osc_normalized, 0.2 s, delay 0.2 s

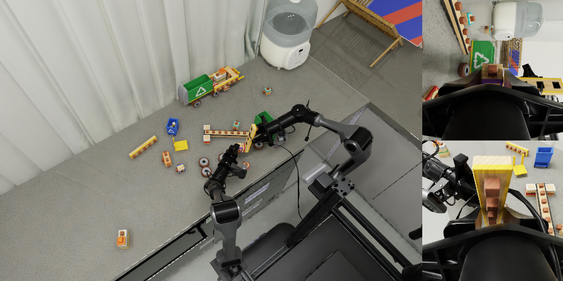R 325 -74 187, 35 78 -52, 86 -48 -14, 31. L 349 1 131, 40 -90 -17, 7 -16 98, 35. Camera -135 486 1302, 43 -30 -85, -58 -81 0

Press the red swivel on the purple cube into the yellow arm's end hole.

[0.000, -0.004, -0.002, -0.001, -0.013, 0.005, 1.00, 0.004, 0.001, -0.004, -0.001, -0.004, 0.004, -0.22]
